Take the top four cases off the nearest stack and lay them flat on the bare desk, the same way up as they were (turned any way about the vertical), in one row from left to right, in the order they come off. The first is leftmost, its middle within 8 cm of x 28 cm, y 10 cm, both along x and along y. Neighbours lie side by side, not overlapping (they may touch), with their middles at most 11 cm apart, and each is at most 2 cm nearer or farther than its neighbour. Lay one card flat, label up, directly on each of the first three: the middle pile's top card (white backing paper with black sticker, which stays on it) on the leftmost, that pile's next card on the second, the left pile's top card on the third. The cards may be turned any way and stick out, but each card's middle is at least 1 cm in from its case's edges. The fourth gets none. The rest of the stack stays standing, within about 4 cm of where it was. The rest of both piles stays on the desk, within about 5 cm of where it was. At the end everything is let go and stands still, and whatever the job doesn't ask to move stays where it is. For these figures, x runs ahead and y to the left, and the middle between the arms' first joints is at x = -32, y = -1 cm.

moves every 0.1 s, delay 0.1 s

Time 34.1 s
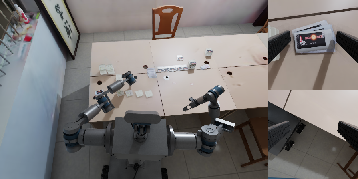C560 R616800380497597522584491553093e655776337 L493845483505587549600498493090e442756377

L500502500
hold
L501502500
L500502500
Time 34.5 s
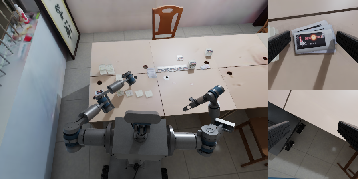C560 R616800380497597522584491553093e655776337 L493846483505587550600498493090e442756377

L500502500
L500502500
hold
L500502500
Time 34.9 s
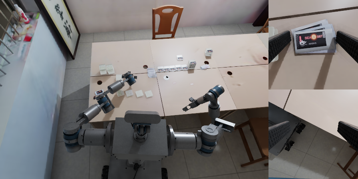C560 R616800380497597522584491553093e655776337 L493847483505587550600498493090e442756377

L501503500
L500502500
L501501500
L500502500
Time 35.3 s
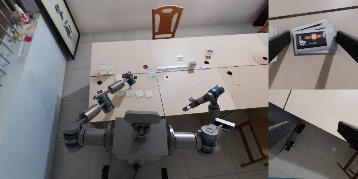C560 R616800380497597522584491553093e655776337 L493847483505587550600498493091e443756377

L500500500
L500500500
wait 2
L500500499500500500494
L500499499500500500494
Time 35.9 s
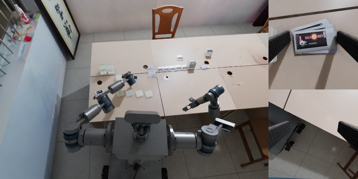C560 R616800380497597522584491553093e655776337 L494847483505586550600498493091e443756377

L500499499500500500488
L500499498500500500492
L500499499500500500494
hold
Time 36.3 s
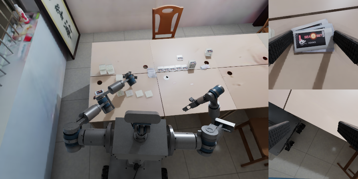C560 R616800380497597522584491553093e655776337 L495846483506586550600497492082e442756376

hold
hold
L500500499500500500507
hold
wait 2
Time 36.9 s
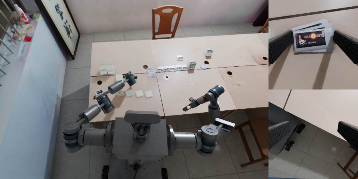C560 R616800380497597522584491553093e655776337 L495846483506586550600497492082e442757376

L499493500
L499485500
L500485500
L500488500
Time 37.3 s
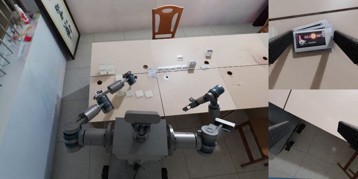C560 R616800380497597522584491553093e655776337 L495844482506587550600497493082e441757377

L500493501
L500498501
hold
hold
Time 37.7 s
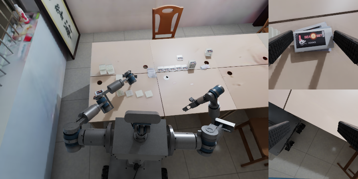C560 R616800380497597522584491553093e655776337 L495841482506587550600497493082e440757377

hold
L499491497
L497483494
L493473491
L492466487
L487471479
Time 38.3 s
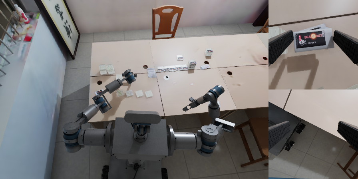C560 R616800380497597522584491553093e655776337 L493832480506586550600497492082e434759377

L483478472
L478491465
L476499460
L473503456
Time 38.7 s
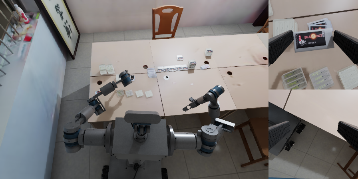C560 R616800380497597522584491553093e655776337 L487824469507586550600497492082e424766376

L473502454
L474502456e478530474
L476502459e483529473
L481510467
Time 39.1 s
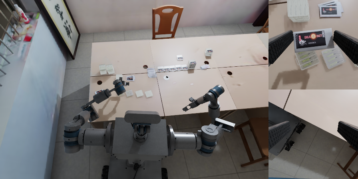C560 R616800380497597522584491553093e655776337 L475824449506586550600498492082e410779367

L485518475
L491522486
L496522494e501516482
L498520498e506515483
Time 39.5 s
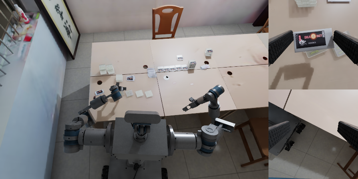C560 R616800380497597522584491553093e655776337 L469830441506587550600498492082e405785359

L500519498
L500518498
L499518499
L500515499
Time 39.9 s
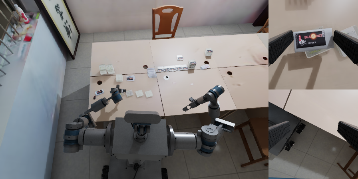C560 R616800380497597522584491553093e655776337 L469839440506587550600498492082e406791353

L499512499e506509489
L499506499e506507491
hold
hold
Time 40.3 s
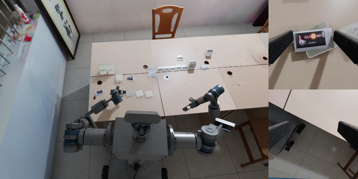C560 R616800380497597522584491553093e655776337 L468844439505587549600499492082e406793350

hold
L501500500500500500514
L500500500500500500509
L500499500500500500506
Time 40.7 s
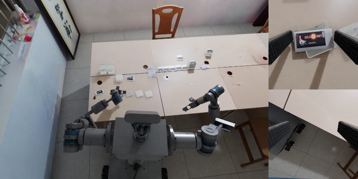C560 R616800380497597522584491553093e655776337 L468844439505587549600499492087e406793350

hold
hold
hold
L501490503
L502480505
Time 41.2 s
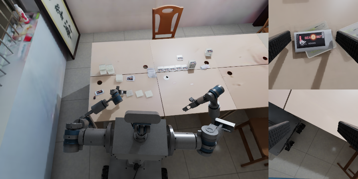C560 R616800380497597522584491553093e655776337 L468843439505587549600498492090e407792351

L511472518
L518469529
L526481542501498500500
L531496550e537472529
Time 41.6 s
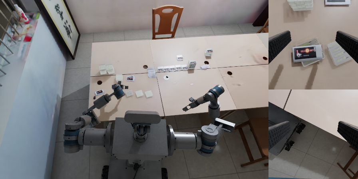C560 R616800380497597522584491553093e655776337 L472833446505587550600498492090e412787358

L533501553500499501500
L533500554
L530504548500499501500
L527508542
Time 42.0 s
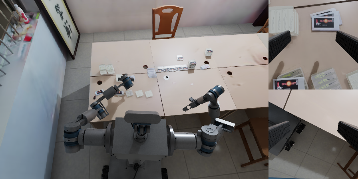C560 R616800380497597522584491553093e655776337 L486834470502587549600500495090e431771371

L519515528e525463515
L512520517501499500500e517473509
L505518509
L504512504
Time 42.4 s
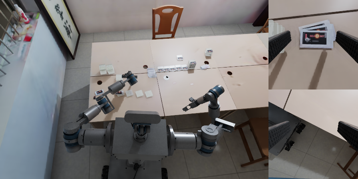C560 R616800380497597522584491553093e655776337 L493842480501587550600501497090e442758376

L502505502
hold
hold
hold
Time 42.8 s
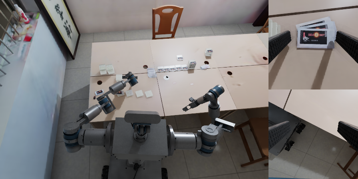C560 R616800380497597522584491553093e655776337 L494845481501587549600501497090e444757376

hold
L503501498
L506503497
L504502498
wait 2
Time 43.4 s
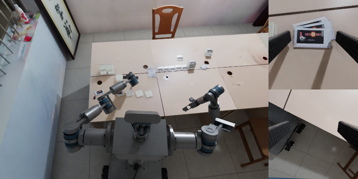C560 R616800380497597522584491553093e655776337 L495844480501587550600500497090e445756375

hold
L499501499
L499502499
L499503499
L499502499
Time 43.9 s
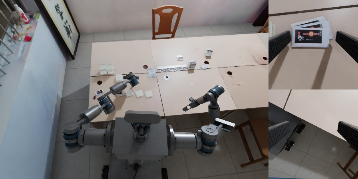C560 R616800380497597522584491553093e655776337 L496844480502587550600500497090e445757375

L499501500
L499502500
L499502499
L499502499
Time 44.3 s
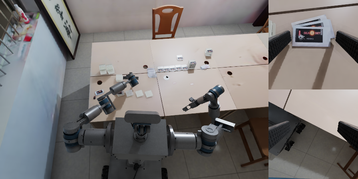C560 R616800380497597522584491553093e655776337 L496845479501587550600500497090e445757375

L499502500
L500502500
L500502499
L500502499
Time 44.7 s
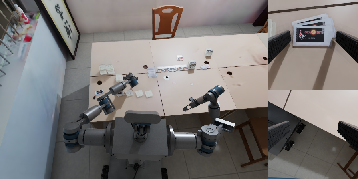C560 R616800380497597522584491553093e655776337 L495846479501587550600500497090e445758375

L499503500
L500502500
L500502500
L500502500
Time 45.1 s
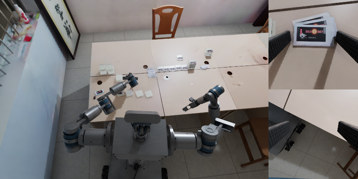C560 R616800380497597522584491553093e655776337 L495847479501587550600500497090e445758375

hold
L500502500
L500503500
L500500500
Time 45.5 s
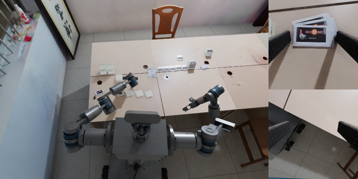C560 R616800380497597522584491553093e655776337 L495847480501587550600500497090e445758375

L500500500
hold
L500499499
hold
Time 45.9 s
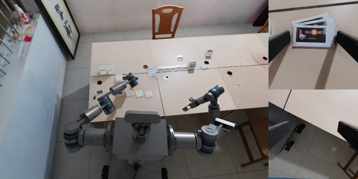C560 R616800380497597522584491553093e655776337 L495848480501587550600500497091e445758375

hold
hold
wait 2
L500499499500500500494
L500499498500500500494
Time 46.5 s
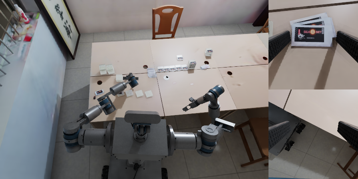C560 R616800380497597522584491553093e655776337 L496847480502586550600500497090e445758375

L500499499500500500489
L500499499500500500492
L500499499500500500494
hold
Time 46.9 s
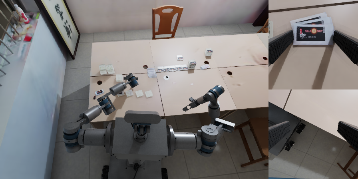C560 R616800380497597522584491553093e655776337 L496847479502586550600500497082e444759375

hold
hold
L499500500500500500507
hold
hold
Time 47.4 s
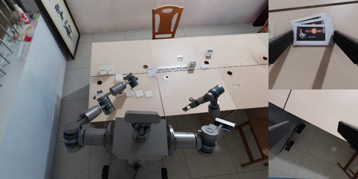C560 R616800380497597522584491553093e655776337 L496847479502586550600500497082e444759375

L500492499
L500484500
L500485501
L500489501
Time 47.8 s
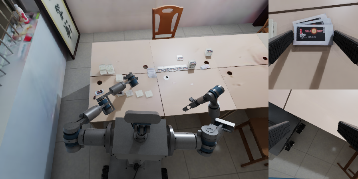C560 R616800380497597522584491553093e655776337 L496843479502587550600500497082e443759375

L500494500
L500498500
hold
hold
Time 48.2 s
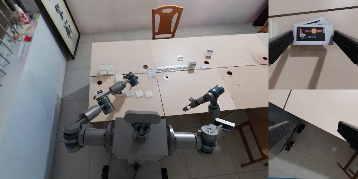C560 R616800380497597522584491553093e655776337 L496841479502587550600500497082e443759375

L500495492
L500491485
L498493474500498500500
L499492467500497500500
L498497460500496501500
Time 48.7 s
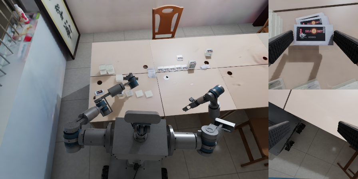C560 R616800380497597522584491553093e655776337 L496837471501586550600499498082e438766373

L499500456500494500500
L499502452500494500500
L499502451500494501500
L499502456499494500500
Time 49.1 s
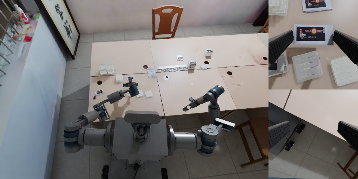C560 R616800380497597522584491553093e655776337 L495837452497586550600500507081e434776367

L499502461499495500500
L500509473500497500500e506519479
L500516482500498500500e506518479
L500515489
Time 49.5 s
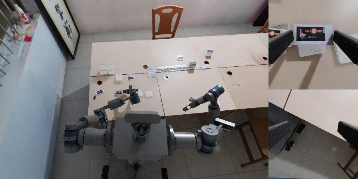C560 R616800380497597522584491553093e655776337 L493840438493586550599501513081e435784359

L500511495
L500505499
hold
hold
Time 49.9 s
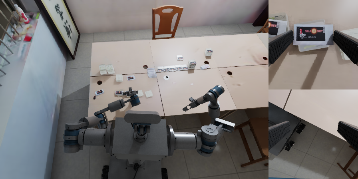C560 R616800380497597522584491553093e655776337 L493843436492587549599501514081e435787356

hold
L500500500500500500514
L500500500500500500509
L500500500500500500507
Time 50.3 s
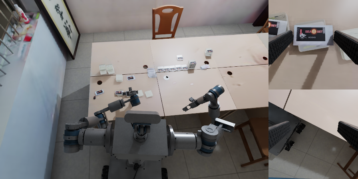C560 R616800380497597522584491553093e655776337 L493843436492587549599501514083e435787356

hold
hold
hold
L496490500
L492479500500501500500
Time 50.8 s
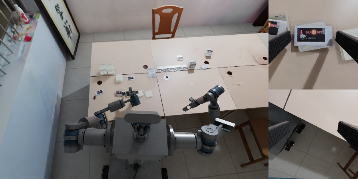C560 R616800380497597522584491553093e655776337 L493843436492587549599501514089e435787356

L478478501498510500496
L464483502496517499500
L451493502494522499490e441506498
L446500501492527500492e435501496
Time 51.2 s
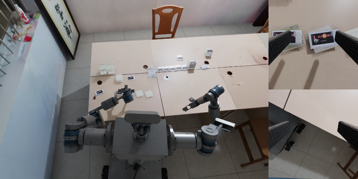C560 R616800380497597522584491553093e655776337 L483835436502589546600500495086e421786359

L443503501491529500488
L441501502492530501492
L441500502493529502488
L442501501492529502492
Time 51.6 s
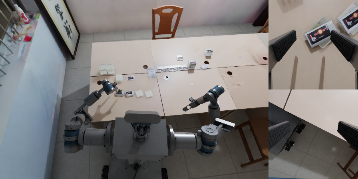C560 R616800380497597522584491553093e655776337 L459836437518594530587499451071e395781360

L442500502492529503488
L442499503493529504492
L448499502495526505490
L454499502496522505494
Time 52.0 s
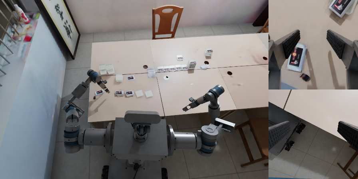C560 R616800380497597522584491553093e655776337 L436836439521597511556497417057e379768364

L464507501497516503494
L472514501498510502500
L484515500499505501500
L493512500
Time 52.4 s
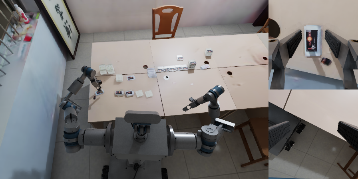C560 R616800380497597522584491553093e655776337 L421839440518598503538496407050e376762367

L497506500
L499502500
hold
hold
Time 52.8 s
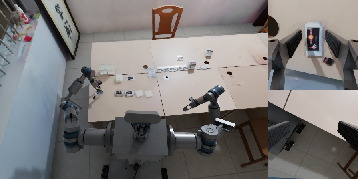C560 R616800380497597522584491553093e655776337 L420842440518598503537496407050e376762366

L500501500
L499502500
L499502499
L499502499
L499502500
L499502500
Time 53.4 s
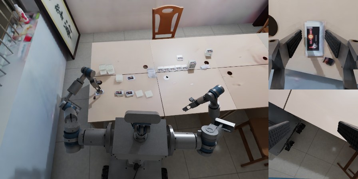C560 R616800380497597522584491553093e655776337 L420842440518598503537496407050e375763366

L499502499
L499502499
L499502499
L498502500
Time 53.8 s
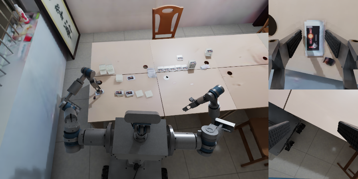C560 R616800380497597522584491553093e655776337 L420843439518598502537495407050e375763366

L498502500
L499502499
L500502499
L500502500
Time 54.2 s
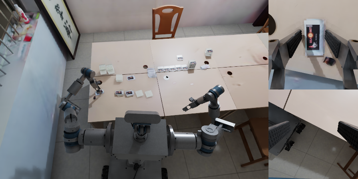C560 R616800380497597522584491553093e655776337 L419844439518598502537496407050e375763365

hold
L500502500
L500503500
hold
L500501500
L500502500
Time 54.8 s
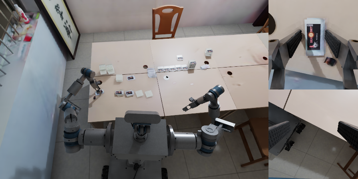C560 R616800380497597522584491553093e655776337 L419845439518598503537496407050e375763365

hold
L500502500
L500502500
hold
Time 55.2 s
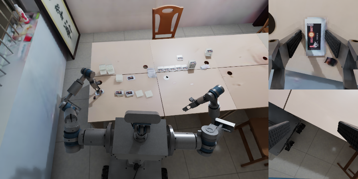C560 R616800380497597522584491553093e655776337 L418845439518598503537496407050e375763365

L500502500
L500503500
L500500500
L500500500
L500500499
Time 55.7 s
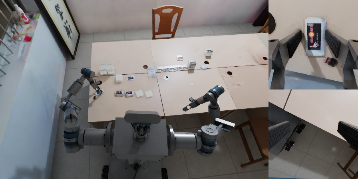C560 R616800380497597522584491553093e655776337 L418845440518598503537496407050e375764365

hold
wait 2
L500501500500500500494
L500501500499500500494
L500501500499500500488
